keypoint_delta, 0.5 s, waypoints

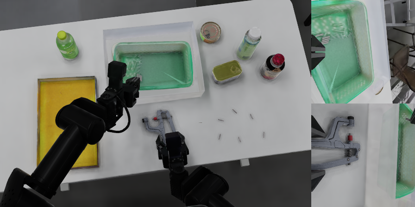R 47 1348 260, -13 64 76, 98 0 17, 54. L -66 1252 428, 36 67 65, 93 -20 -31, 3. Camera 1368, 0 96 27, 100 0 0

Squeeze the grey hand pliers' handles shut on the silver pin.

R479499485556500513477501492 L517527533463507512470503504
